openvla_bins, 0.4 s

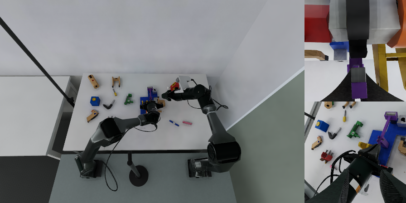R 77 -30 851, -65 3 76, 76 -6 65, 41. L -8 0 1036, -6 -40 91, -100 5 -4, 8. Camera 980, 1 -50 -87

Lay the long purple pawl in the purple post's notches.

128 128 128 128 128 128 112 127 128 129 128 127 128 54
